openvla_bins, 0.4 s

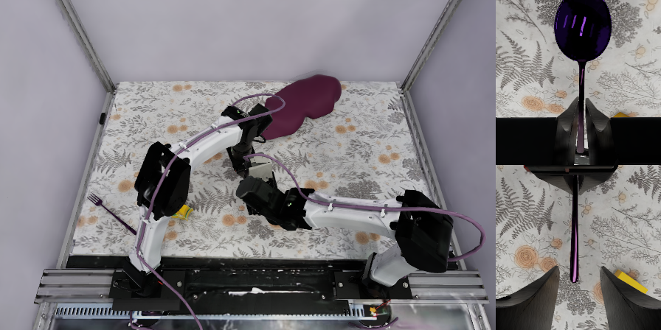R 26 89 931, -25 -28 93, 94 -31 16, 39. L -13 26 1008, -6 37 93, 94 -30 18, 5. Camera 969, -1 -51 -86

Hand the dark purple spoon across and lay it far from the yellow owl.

122 128 141 127 129 130 116 128 128 128 128 128 128 0
